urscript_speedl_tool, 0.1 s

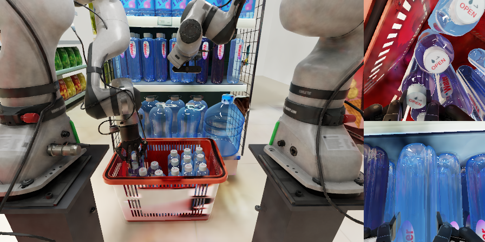R 21 81 973, -2 32 95, -100 -1 -1, 57. L -195 479 657, 10 98 -19, 84 2 54, 31. Camera 735, 0 39 92, 100 -1 0

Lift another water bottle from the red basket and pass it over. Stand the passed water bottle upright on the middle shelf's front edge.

speedl(in_tool([-0.016, 0.005, 0.003, 0.00, 0.00, 0.00]), a=5) # right
rq_move(51) # right
speedl(in_tool([0.000, 0.000, 0.000, -0.03, 0.02, 0.00]), a=5) # left
rq_move(255) # left
